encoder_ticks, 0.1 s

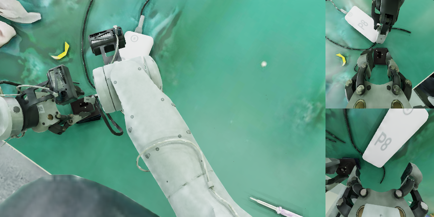R joints -36 -110 16 -45 -51 14 70, 362 190 36, 13 16 -98, 78 -63 0, 121. L joints 123 -66 -97 -112 79 -33 -15, 274 254 51, 62 -45 -64, -59 -81 0, 32. Camera 201 0 1043, 16 11 -98, 55 -84 0
1635,792,2225,1533,1472,2208,2844,121,3447,1292,944,779,2941,1678,1872,32

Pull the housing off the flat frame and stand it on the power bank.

1621,768,2216,1570,1468,2207,2822,121,3438,1293,952,793,2950,1678,1879,19
